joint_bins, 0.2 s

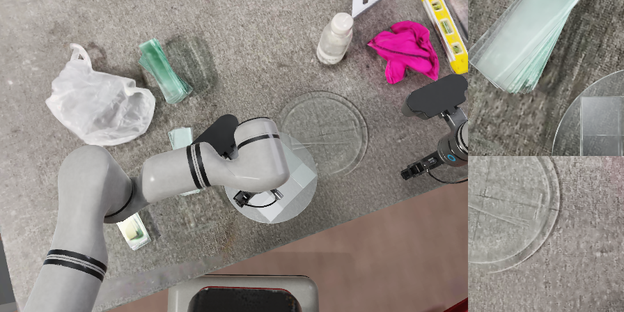R joints 38 66 -105 -84 -104 -100 181, 327 -341 73, 0 0 -100, 42 -91 0, 47. L joints -85 -110 124 68 111 96 -300, 287 -20 28, -1 1 -100, 71 -71 -1, 47. Camera 157 -1 880, 23 2 -97, 1 -100 -2

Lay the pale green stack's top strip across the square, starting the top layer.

128 128 128 128 128 128 128 194 128 138 124 136 121 135 141 195
